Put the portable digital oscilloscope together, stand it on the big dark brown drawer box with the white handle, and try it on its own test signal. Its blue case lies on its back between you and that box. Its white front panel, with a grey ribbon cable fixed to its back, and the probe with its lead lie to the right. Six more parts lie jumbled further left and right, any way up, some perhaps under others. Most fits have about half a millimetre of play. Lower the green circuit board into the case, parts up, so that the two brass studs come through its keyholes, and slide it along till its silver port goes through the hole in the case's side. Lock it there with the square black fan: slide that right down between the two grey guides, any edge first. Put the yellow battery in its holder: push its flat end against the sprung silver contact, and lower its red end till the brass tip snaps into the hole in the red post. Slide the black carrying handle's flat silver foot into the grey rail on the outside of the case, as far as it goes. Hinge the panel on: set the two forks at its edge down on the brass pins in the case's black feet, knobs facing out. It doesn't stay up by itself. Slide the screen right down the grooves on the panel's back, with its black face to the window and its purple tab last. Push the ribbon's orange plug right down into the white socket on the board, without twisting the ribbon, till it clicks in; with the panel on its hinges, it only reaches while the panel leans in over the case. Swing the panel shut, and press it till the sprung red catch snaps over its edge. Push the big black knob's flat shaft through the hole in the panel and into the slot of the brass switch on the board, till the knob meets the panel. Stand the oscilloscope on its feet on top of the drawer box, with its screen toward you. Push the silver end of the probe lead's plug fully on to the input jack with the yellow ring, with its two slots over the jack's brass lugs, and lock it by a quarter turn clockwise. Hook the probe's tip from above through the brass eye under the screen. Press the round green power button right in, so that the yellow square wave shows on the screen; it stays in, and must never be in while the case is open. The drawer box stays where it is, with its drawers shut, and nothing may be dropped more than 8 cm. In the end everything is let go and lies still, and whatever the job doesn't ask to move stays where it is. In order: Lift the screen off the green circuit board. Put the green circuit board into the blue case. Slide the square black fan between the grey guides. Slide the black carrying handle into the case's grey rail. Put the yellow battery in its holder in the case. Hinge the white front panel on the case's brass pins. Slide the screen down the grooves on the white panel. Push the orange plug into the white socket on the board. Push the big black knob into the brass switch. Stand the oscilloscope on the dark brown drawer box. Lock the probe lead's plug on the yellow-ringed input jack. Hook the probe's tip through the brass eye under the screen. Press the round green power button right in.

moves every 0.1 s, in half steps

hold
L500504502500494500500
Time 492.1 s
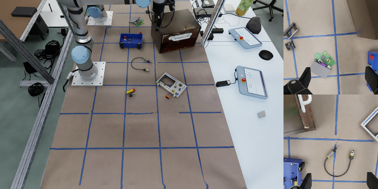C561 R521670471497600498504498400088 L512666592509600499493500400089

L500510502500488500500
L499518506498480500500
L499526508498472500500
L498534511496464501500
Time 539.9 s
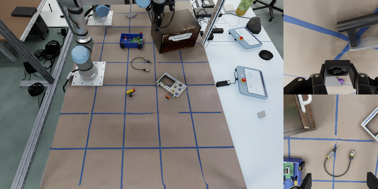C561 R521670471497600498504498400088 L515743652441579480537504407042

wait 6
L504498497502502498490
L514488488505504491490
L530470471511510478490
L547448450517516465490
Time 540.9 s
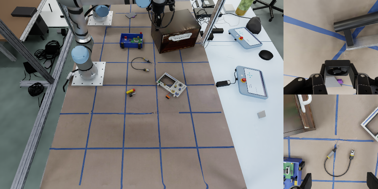C561 R521670471497600498504498400088 L517741651445581482536504407042

L563422427520522450490
L576392403526526437490
L584362377528532423490
L584334355529534412490
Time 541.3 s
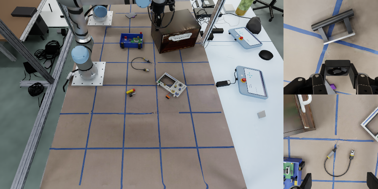C561 R521670471497600498504498400088 L526730641465594496528506404042

L577306334527538403490
L556342366520530424490
L541324354518530420490
L523308342515532415490
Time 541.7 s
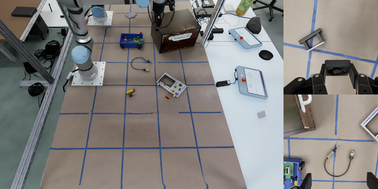C561 R521670471497600498504498400088 L534709623501600508517507402042

L512344373511526431490
L495322357510528423490
L476306350507528420490
L456286339505530414490
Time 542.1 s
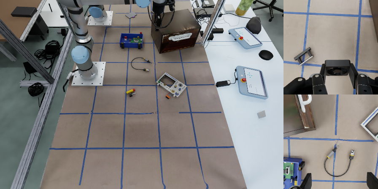C561 R521670471497600498504498400088 L535687606533594510507508401042

L457330373503524433490
L442330376501524433490
L431340387500522437490
L424346395498522439490
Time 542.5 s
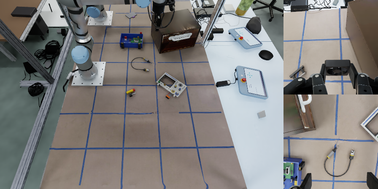C561 R521670471497600498504498400088 L529665590560580506499508400042

L427364408497520446490
L438396431495516458490
L456432454498510472490
L474462474497506484490
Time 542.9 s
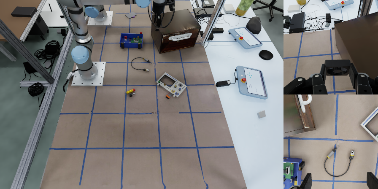C561 R521670471497600498504498400088 L522651581574567500494507400042

L485482484499504492490
L493494493
L495500495
L497502496
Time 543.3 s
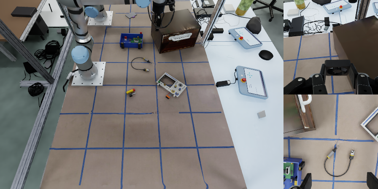C561 R521670471497600498504498400088 L520649580576565499493507400042

hold
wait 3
L501514492
L502548463498498502490
L498602421
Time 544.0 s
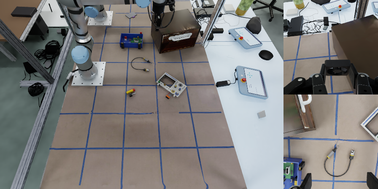C561 R521670471497600498504498400088 L520651578576565499493507401042

L482664373495496505490
L452722327495496505490
L453688356495498505490
L415718335494498503490
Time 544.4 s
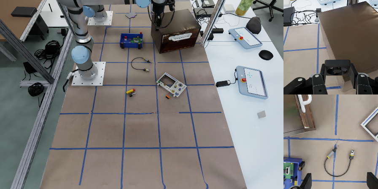C561 R521670471497600498504498400088 L517673561575566498494505400042

L428660382
L387690364
L342712359495498497490
L363672388
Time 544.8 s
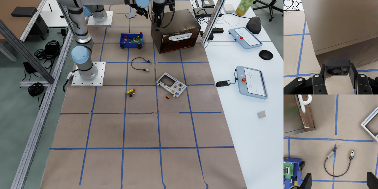C561 R521670471497600498504498400088 L505696544574567498494503400042

L327682394497500494490
L308674415497500492490
L345634440497500492490
L337624455496500490490
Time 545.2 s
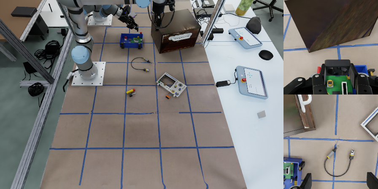C561 R521670471497600498504498400088 L484716533576565497494502400042

L352602471494500491490
L378580483495500493490
L414554492497500494490
L447532496
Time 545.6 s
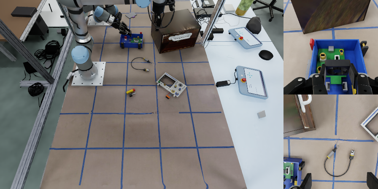C561 R521670471497600498504498400088 L469727530578562495494500400042

L474516500
L488508500
L496504501
hold
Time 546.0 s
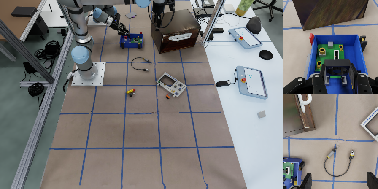C561 R521670471497600498504498400088 L467728530579562495494500400042

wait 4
L500504500
L500510500
L502516500
L502520500
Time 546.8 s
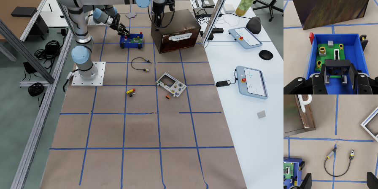C561 R521670471497600498504498400088 L467729530579562495494500400042

L502522500
L502522500
L502524500498502500490
L502524500
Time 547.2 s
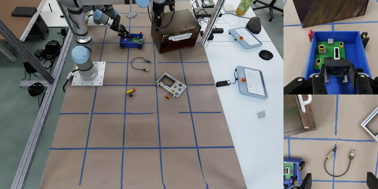C561 R521670471497600498504498400088 L467732530579562495494500400042

L502524502
L502524502
L502524502
L502524502
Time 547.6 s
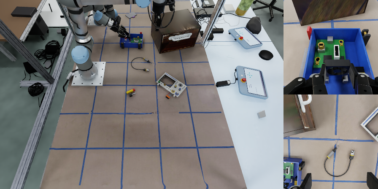C561 R521670471497600498504498400088 L467735530579562494493499400042

L502524500
L502524500
L500520500
L502516500
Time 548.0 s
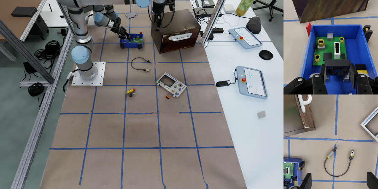C561 R521670471497600498504498400088 L467738530579562494493499400042

L502514500
L502510500
L502510500
L502508500
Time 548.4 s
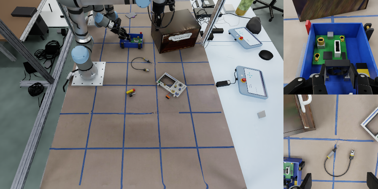C561 R521670471497600498504498400088 L467739530579562494493499400042

L502508500
L502508498
L502508498
L502508498
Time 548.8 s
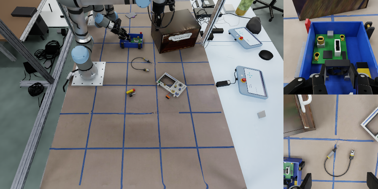C561 R521670471497600498504498400088 L467740530579562494493499400042

L500508500
L500508500
L500508500
L500510500
